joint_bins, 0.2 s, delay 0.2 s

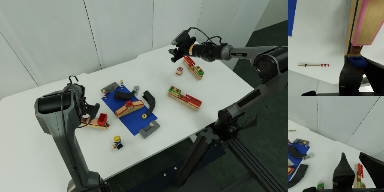R joints 1 77 -42 -40 -7 16, 409 -290 267, 89 9 -44, 25 -92 31, 45. L joints -13 115 -67 23 41 99, 380 277 62, 16 22 -96, -78 62 1, 31. Camera -179 207 804, 55 -30 -78, -48 -88 0

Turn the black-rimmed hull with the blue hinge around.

128 128 128 128 128 128 117 135 140 104 123 146 104 0
